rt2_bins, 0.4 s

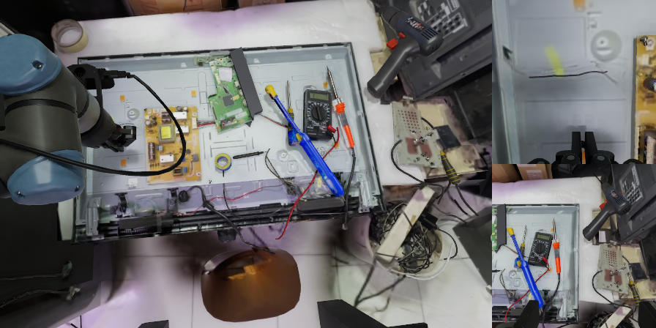R 378 -360 469, 50 0 -87, 1 -100 0, 87. L 524 257 90, 0 0 -100, -2 -100 0, 7. Camera 316 25 708, 23 -7 -97, -10 -99 5

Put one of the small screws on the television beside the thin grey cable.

0 128 128 128 128 128 128 2 128 128 120 128 128 128 255
